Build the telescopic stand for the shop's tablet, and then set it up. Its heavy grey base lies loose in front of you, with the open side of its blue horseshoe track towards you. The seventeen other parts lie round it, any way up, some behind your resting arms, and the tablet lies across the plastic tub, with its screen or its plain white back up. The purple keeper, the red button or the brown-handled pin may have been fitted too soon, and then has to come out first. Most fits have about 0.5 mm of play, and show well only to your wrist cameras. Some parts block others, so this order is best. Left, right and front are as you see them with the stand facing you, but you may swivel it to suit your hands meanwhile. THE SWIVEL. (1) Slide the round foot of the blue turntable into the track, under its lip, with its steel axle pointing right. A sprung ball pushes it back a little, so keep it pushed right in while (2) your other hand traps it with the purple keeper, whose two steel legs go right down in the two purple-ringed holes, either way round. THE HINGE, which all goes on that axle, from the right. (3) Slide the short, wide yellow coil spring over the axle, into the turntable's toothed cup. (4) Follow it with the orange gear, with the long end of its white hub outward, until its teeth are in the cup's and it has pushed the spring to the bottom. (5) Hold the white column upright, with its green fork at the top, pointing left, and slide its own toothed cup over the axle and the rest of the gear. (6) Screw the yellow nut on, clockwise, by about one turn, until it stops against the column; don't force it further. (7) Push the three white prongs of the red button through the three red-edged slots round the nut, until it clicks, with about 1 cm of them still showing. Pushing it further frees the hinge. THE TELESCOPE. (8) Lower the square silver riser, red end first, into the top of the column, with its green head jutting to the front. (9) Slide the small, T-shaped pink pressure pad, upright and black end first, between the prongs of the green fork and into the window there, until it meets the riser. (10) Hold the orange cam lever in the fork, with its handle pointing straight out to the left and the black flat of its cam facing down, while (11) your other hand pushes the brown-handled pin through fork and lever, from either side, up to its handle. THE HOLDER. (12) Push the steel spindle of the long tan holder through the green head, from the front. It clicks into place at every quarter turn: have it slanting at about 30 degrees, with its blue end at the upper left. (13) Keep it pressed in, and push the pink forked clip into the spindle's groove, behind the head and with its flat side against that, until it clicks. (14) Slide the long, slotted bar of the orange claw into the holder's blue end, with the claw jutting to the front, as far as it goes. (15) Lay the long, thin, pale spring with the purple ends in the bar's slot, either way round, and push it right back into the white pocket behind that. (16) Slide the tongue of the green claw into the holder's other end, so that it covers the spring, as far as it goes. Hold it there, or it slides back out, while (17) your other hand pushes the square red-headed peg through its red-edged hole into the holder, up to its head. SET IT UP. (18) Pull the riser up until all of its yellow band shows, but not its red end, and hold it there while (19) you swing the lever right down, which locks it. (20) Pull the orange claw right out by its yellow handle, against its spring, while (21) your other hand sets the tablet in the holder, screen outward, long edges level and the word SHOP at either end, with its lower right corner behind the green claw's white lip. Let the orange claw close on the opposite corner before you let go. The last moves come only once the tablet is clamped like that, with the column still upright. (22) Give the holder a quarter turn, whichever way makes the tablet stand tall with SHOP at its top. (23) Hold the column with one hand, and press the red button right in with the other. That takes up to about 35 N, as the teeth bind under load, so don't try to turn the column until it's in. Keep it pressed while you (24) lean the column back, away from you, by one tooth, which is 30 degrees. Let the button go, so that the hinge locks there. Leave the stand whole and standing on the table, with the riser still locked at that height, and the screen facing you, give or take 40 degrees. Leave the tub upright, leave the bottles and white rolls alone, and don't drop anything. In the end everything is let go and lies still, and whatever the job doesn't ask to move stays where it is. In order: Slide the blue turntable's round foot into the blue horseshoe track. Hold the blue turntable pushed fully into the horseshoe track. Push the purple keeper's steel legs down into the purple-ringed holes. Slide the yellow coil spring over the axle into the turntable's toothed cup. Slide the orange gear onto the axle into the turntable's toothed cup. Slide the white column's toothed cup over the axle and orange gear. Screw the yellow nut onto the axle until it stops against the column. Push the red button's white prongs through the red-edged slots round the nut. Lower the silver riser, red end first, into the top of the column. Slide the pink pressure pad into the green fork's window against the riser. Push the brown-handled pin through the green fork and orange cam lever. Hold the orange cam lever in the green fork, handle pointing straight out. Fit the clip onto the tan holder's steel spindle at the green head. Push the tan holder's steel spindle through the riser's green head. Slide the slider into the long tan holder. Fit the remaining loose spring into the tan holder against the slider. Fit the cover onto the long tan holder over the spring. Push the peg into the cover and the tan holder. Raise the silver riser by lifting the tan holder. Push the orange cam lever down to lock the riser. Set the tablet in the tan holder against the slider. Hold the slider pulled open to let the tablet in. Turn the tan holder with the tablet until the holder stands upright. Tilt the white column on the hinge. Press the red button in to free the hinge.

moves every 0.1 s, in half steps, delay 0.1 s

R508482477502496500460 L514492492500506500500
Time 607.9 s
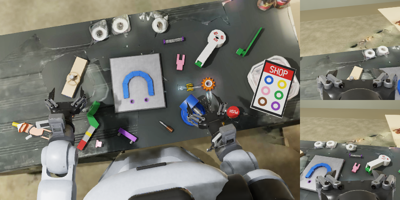C581 R539820307473557578595501532090e597742172 L429822317494559580600502506090e433765166

R516466454502492502460 L525484484498512502500
R515474460500492502467 L521484485498510502500
R519490459502490502486 L518492499498516502491e447484503
R526500446504486503495 L521502506497526504491e422482515
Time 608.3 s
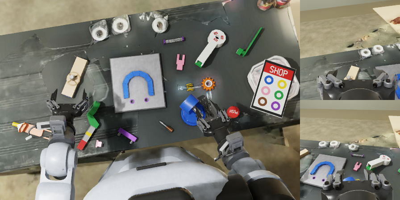C581 R541814300467554577593503538048e601733169 L433820315500560580600502498088e428763166

R530512444500488500500 L515502507497522506493
R526538464500488500500 L513504506497520504500
R522558477502488502500 L519506507497522504500
R528576480500488500500 L513506508497522504500
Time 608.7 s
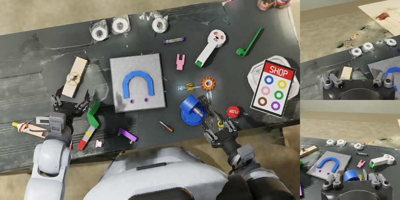C581 R546820292459553575589503546047e606727169 L436821316511562578598505482081e417760169

R518554487500492500500 L511504506498516502500e448484521
R516554489500490500500 L507502507497516504500e445482527
R512564488502486502500 L515504507497522504500
R520578487502486500500 L517504509497524504500
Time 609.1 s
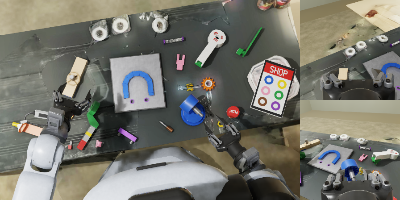C581 R549831289453551572584503554047e608731174 L439821317521564574595506468081e407757174

R516556489500492500500 L507504505497514504500
R514556492500492498500 L509504508497516504500
R507564495502488500500 L515506507497522504500e451480538
R511578494500486500500 L510504512497522504500e446476544
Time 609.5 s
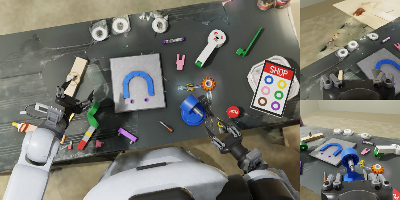C581 R551841288448550569581503559047e609737179 L442822318528565570590507457081e401755179

R511556494500490498500 L509506506497516504500
R494550509500490498500 L511506506497518504500
R476556522500486498500 L515506507497524504500
R472556532502486498500 L510504512497524504500
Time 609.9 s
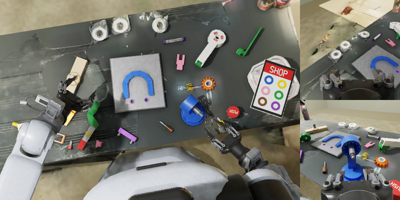C581 R551853289443550565576502565047e608745186 L445823320537567564583508445081e393752186

R466548535502488498500 L514506513495526505500
R457544539502490500500 L518508513495532505500
R466526531502494500500 L510504512499522504500
R486512512 L508506514497522506500
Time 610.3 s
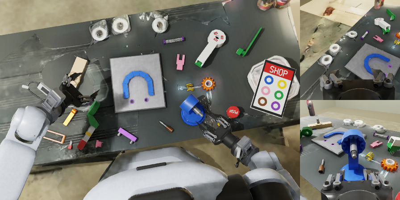C581 R543862297438549561570499571047e605755194 L448823322547570554569509429081e387750198

R498504498 L521510510495532505500e479490565
L519504521497536506500e483492578
L517510517495538507500
L519508518495538507500
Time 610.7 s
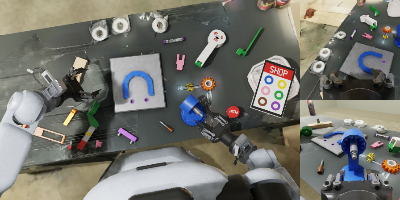C581 R543863297438549561570499572047e605756196 L453825324556574538548508413081e385749211

L521508518495536505500
L521508518495536505500
L521510518495536505500
L519508519497536506500
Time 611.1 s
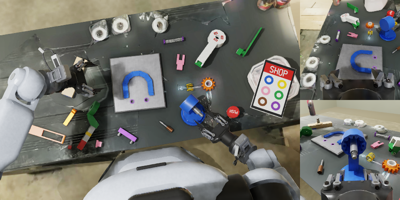C581 R543863297438549561570499572047e605756196 L457826326561577521526506404081e387750225

L519510518495536505500
L519510518495536505500
L519510518495536507500
L520512516495534507500
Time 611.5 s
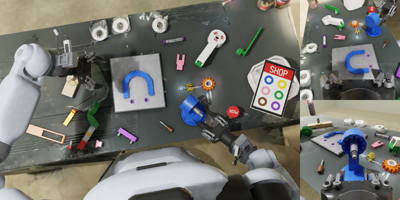C581 R543863297438549561570499572047e605756196 L462828328561579502499503400081e392750241

L522512516495534505500
L516516511497522504500
L513516508500508502500e506482536
L508518501498504502500e496480522
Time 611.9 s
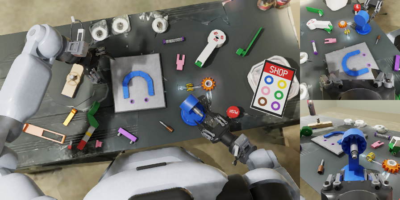C581 R543863297438549561570499572047e605756196 L467830331558581489480501402081e399750254

L504516499
L508512501
L512512500500504500500
L510512500e503490517
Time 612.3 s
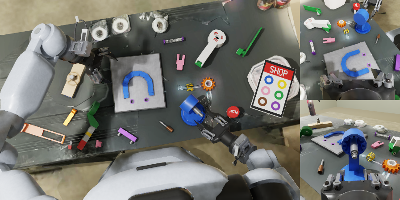C581 R543863297438549561570500572047e605756196 L468833331557581487477500403081e399747257

L508508499e499484516
L498504500
L496502499
hold
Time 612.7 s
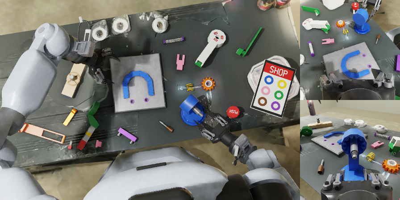C581 R543863297438549561570500572047e604757196 L470834331557581486477500403081e399746259

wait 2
R485506514
R474510524
R473508530
R482510523
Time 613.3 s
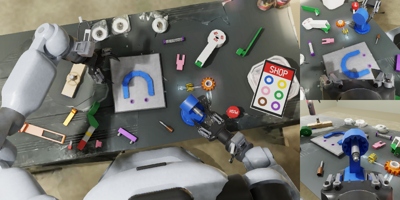C581 R540864299438549561570500572047e603759197 L470834331557581486477500403081e399746259

R487510518
R487510514
R492506511
R492506509
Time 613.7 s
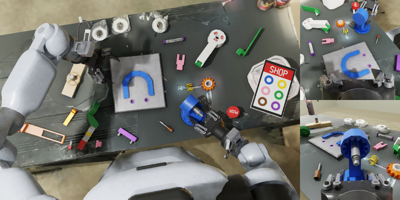C581 R537866302438549561570500572047e601761200 L470834331557581486477500403081e399746259

R492506511
R492506513
R492506513
R494506509
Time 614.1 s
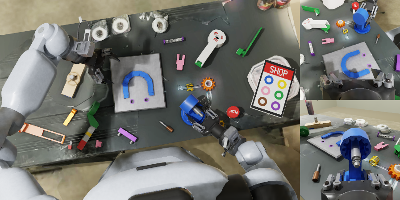C581 R535867304438549561570500572047e599763201 L470834331557581486477500403081e399746259

R497502504500500500460
R502500502500500500460
R502500502500500500464
R500500502500500500471
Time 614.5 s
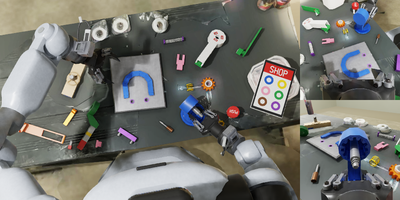C581 R535868304438549561570500571030e599763201 L470834331557581486477500403081e399746259

R500500502500500500471
R500500502500500500471
R500500502
R500500500
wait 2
R494472501500496500490
R486444502500490500490
R454422510502482502490
